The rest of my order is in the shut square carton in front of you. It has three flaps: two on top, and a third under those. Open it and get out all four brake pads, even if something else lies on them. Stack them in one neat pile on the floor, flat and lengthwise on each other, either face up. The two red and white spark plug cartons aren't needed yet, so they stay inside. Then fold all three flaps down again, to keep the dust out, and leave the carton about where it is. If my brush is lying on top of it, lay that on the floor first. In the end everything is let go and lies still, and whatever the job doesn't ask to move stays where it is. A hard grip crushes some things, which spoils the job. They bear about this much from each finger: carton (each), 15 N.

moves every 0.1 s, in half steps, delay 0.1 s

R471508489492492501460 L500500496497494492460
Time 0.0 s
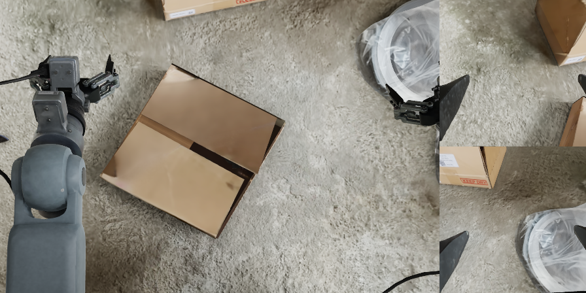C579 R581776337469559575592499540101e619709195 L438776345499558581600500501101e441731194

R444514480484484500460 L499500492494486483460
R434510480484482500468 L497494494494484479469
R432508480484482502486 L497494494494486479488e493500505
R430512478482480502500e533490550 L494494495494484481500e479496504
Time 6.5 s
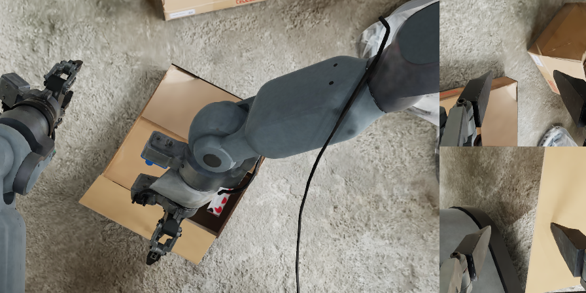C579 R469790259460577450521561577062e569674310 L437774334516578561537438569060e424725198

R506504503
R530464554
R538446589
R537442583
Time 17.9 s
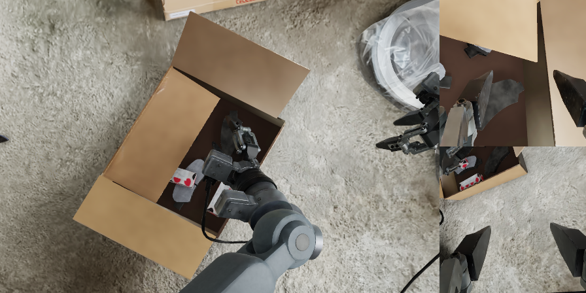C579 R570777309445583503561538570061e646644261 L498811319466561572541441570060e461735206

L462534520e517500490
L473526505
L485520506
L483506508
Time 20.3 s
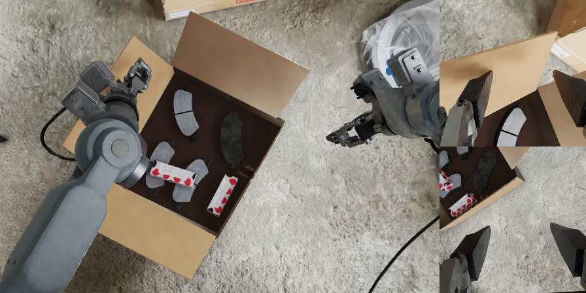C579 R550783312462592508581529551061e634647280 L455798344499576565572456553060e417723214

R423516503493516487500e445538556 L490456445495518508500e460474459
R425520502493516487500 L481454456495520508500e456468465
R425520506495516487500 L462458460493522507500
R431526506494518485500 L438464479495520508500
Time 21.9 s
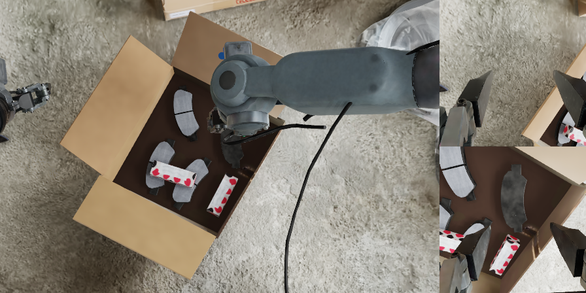C579 R507802316499600502600501506061e584679305 L417781330514587548596477514060e384688210

R492502497498502500500e506534483 L472496501498504504500
R495502493 L478496500498504504500
R496502500 L480496500
R496502498 L478496502500504502500e489472511
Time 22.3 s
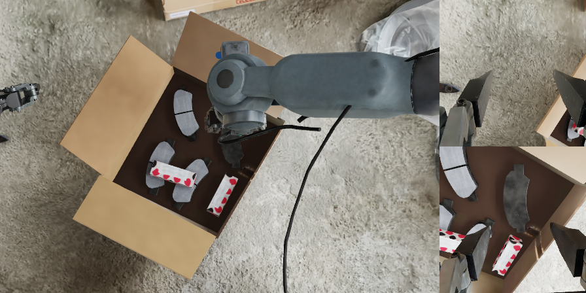C579 R506802316499600502600501505061e585684303 L412780330514588546597479511060e381682213

R496502498e501522490 L478498500e488468513
R494502497498500498500e501526488 L478496502498502504500
R497502494 L488498501
R496500498 L494498503
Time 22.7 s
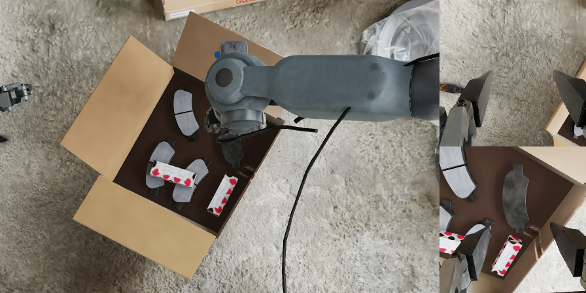C579 R506803316500600501600500505061e585686302 L409780330514588545598480509060e380678214

R496500498
R496500498
R496500498
hold
hold
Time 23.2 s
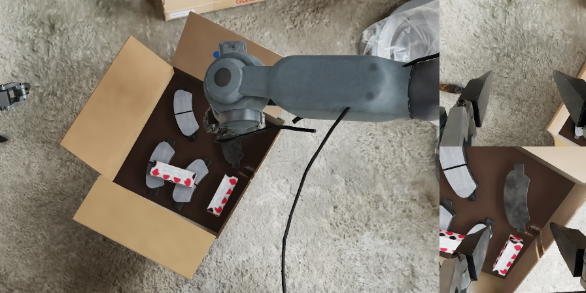C579 R505803316500600501600500505061e584687302 L409780330513588545598480510060e380678214

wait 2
R500530502
R500560502
R504568500
R508568503e485544476
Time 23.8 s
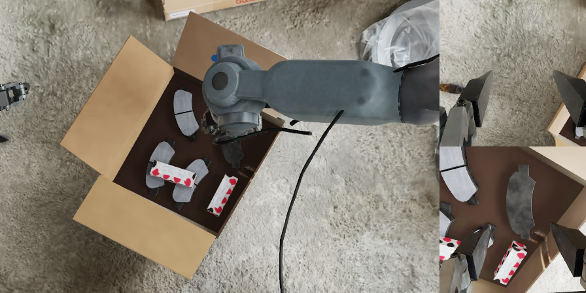C579 R504810316499600501600501505061e582690301 L408780330513588545598480510060e380678214

R505570507e483548474
R504566500500504500500
R504556502
R504552502
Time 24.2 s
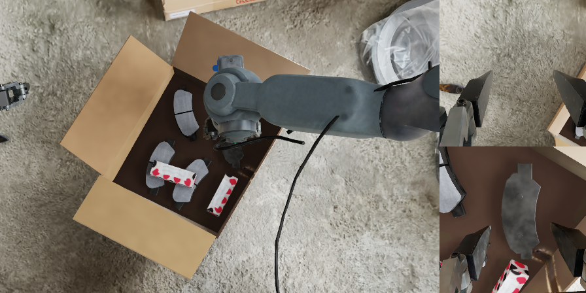C579 R505823317499600501600500505061e578698296 L408780330513588545598480510060e380678214

R506538499
R506524499
R504512502500500500467
R502506500500500500467e503510490
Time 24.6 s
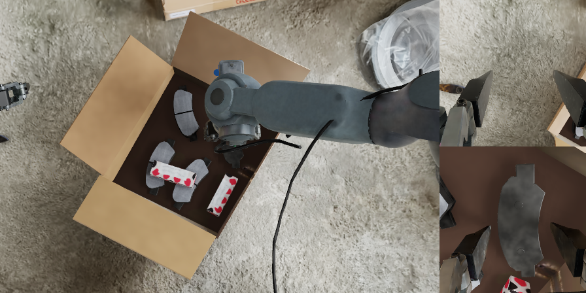C579 R505829317500600501600500504057e575701295 L408780330513588545598480510060e380678214

R502502500500500500476e505510491
R500502498500502500481
R500490498500500500481
R502478498500500500481
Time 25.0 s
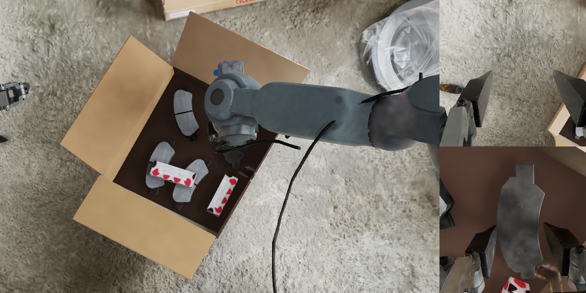C579 R505829317500600501600500504047e576702294 L408780330513588545598480510060e380678214

R503452494
R503428494
R504426480
R506432466e555488494
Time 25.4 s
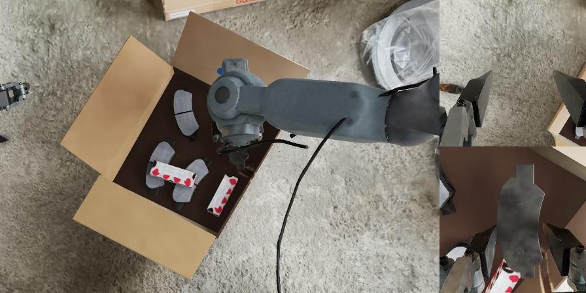C579 R508820315501600501600499504047e582699295 L408780330513588545598480509060e380678214

R511438457e556494488
R509440453
R503462470
R495484491
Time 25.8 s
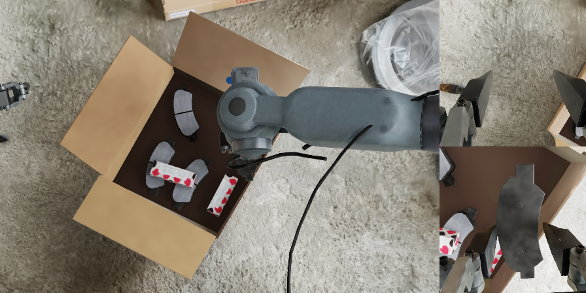C579 R511809307501600501600499504047e591697294 L408780330513588545598480509060e380678214

R496494504
R497494506
R497494506
R497494506
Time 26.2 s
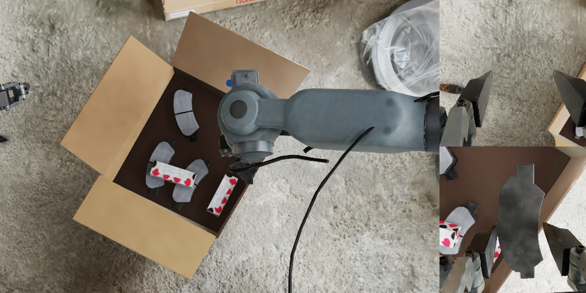C579 R511808306500600501600500504047e592696294 L408780330513588545598480509060e380678214

R500498504
hold
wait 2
R513502473500504500490
R526504447500508500490
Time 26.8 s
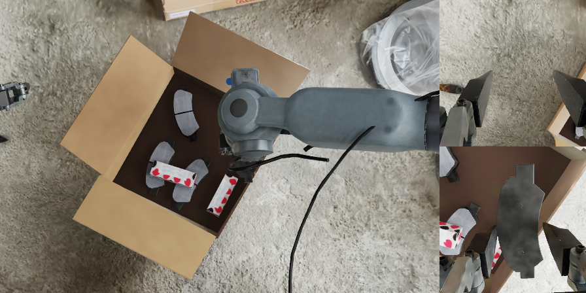C579 R511808307500600502600500503047e593696293 L408780330513588545598480509060e380678214

R530506429498508500490
R528506427498508500490
R530506427498508500490
R530506429498506500490
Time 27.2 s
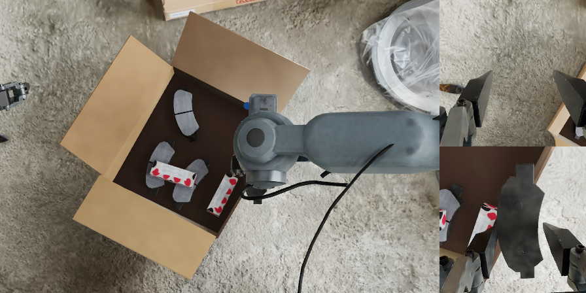C579 R516808296500600502600500496047e599697289 L408780330513588545598480509060e380678214

R530514429498508500490
R530522429498510500490
R525542440496516500490e521530458
R520558452496520500490e511538453
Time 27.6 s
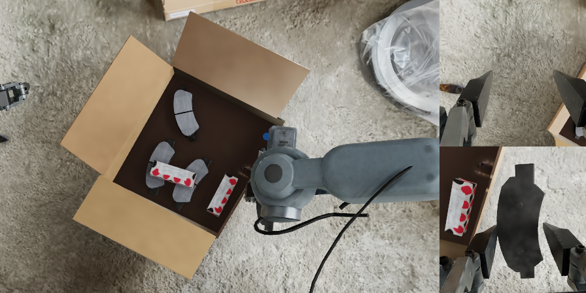C579 R522812283500600502599500488047e605700284 L408780330513588545598480509060e380678214

R511570475498522500490
R507574489500522500490
R503560494500514500490
R505546494
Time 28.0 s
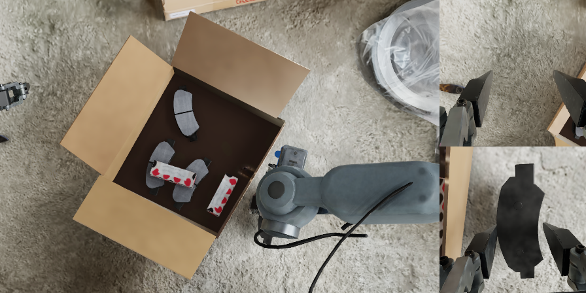C579 R524825279500600502596501473047e605707277 L408780330513588545598480509060e380678214

R500530498
R500520496
R501510494500498500516
R501506494500498500516
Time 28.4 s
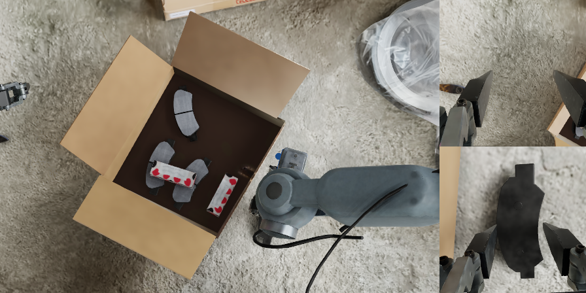C579 R524830279500600502596501472048e603709275 L408780330513588545598480509060e380678214

R499502492498498500514
R501498492498498500505
R501480494
R501460494
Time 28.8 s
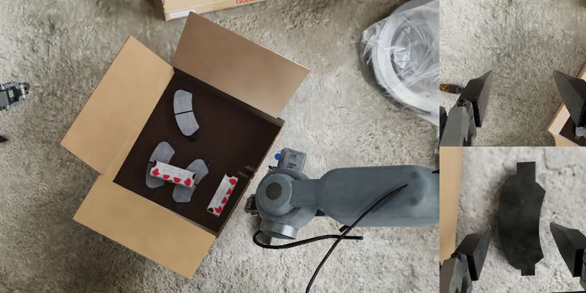C579 R524829279500600501596501473061e603709275 L408780330513588545598480509060e380678214

R500436496e525488497
R498420496e528484497
R495414493
R495414493
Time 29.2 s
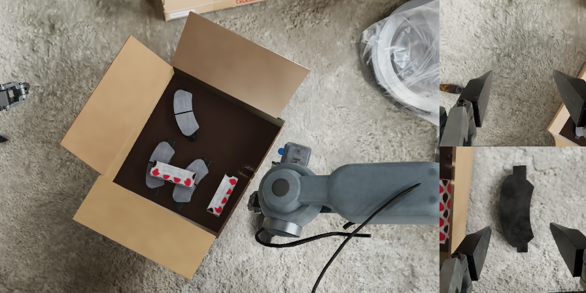C579 R525816279500600501596500473061e608705276 L408780330513588545598480509060e380678214

R494448497
R496484498
R503502494
R505504494
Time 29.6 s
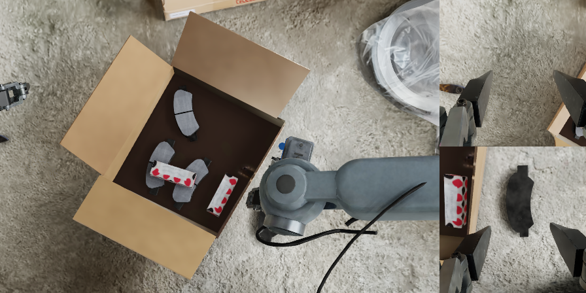C579 R524807279499600502596501473061e610702277 L408780330513588545598480509060e380678214

R505504494
R505504494
R505502494
R503502494
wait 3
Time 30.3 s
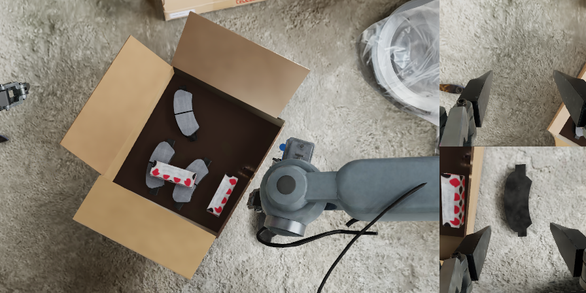C579 R524807279500600501596501473061e610702277 L408780330513588545598480509060e380678214

hold
R485500506502484500500
R468500515506470503500
R459498522508464503500
R461498522506462503500
R461498522506462503500
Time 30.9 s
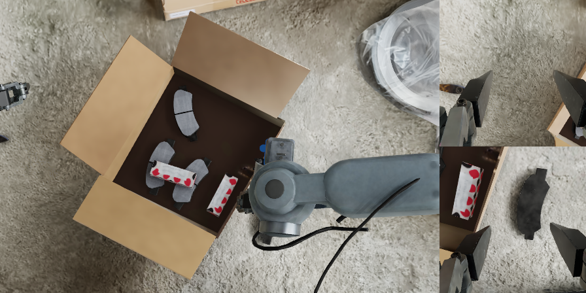C579 R518807280498600504600503494061e606702281 L408780330513588545598480509060e380678214

R463498524508462503500
R462498520508462505500
R462498520508462505500
R462498520506462503500
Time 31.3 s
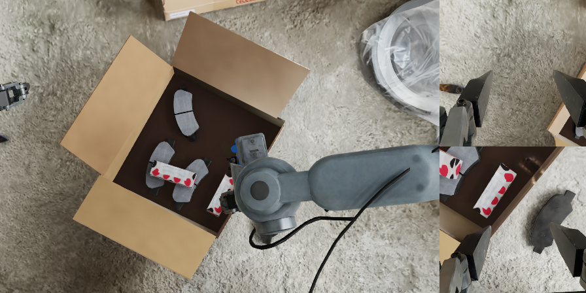C579 R511807284493599507597505523061e600701286 L408780330513588545598480509060e380678214

R461496522506464503500
R461496524508464503500
R463498522508464503500
R462498520506462503500
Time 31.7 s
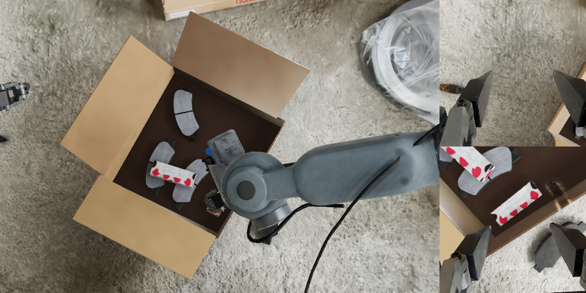C579 R503806287489599509587506549061e594698291 L408780330513588545598480509060e380678214

R466498520506462503500
R463498522508464503500
R466500520508464503500
R464498520506464503500
